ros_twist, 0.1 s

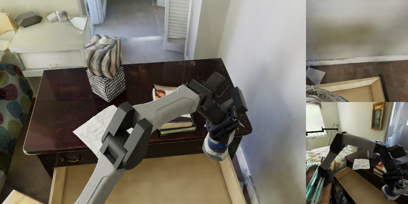R 451 -295 129, 15 -69 -71, -93 -34 13, 31. Camera -102 -276 860, 62 26 -74, 39 -92 0

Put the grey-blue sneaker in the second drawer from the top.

twist: {linear: {x: -0.083, y: -0.030, z: -0.051}, angular: {x: 0.13, y: 0.20, z: 0.53}}
gripper: {position: 0.000}
